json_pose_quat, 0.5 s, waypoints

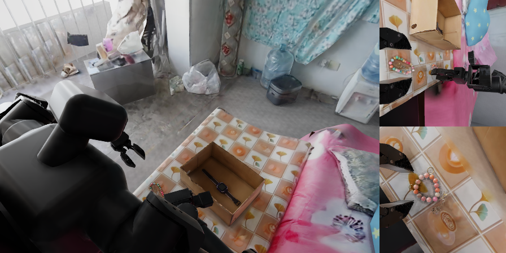R 206 -115 20, 0 0 -100, -58 -82 0, 26. L 291 189 137, -6 -94 -34, -100 6 0, 20. Camera -53 -360 963, 57 43 -70, 60 -80 0
{"right": {"position": [0.206, -0.115, 0.020], "rotation": [0.002, 0.953, -0.302, 0.000], "gripper": 0.026}, "left": {"position": [0.291, 0.189, 0.137], "rotation": [0.420, 0.561, -0.596, 0.392], "gripper": 0.020}}

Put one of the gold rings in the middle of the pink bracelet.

{"right": {"position": [0.205, -0.117, 0.011], "rotation": [0.000, 0.960, -0.281, 0.000], "gripper": 0.027}, "left": {"gripper": 0.019}}
